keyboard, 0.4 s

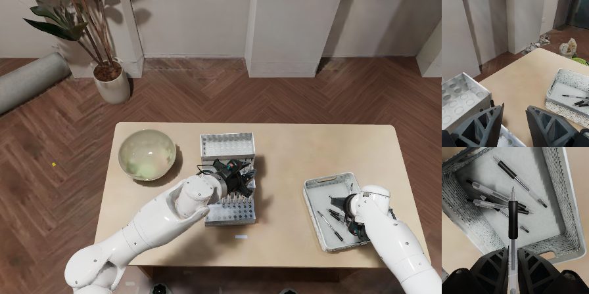R 430 1141 427, 10 93 35, -97 1 26, 9. L 92 1008 500, 64 49 59, 68 -1 -74, 23. Camera 1300, 0 87 50, 100 0 0

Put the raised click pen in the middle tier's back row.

R> a36 r9 w8 i11 q11 j5 x9 L> d40 r2 s17 k1 e2 l1
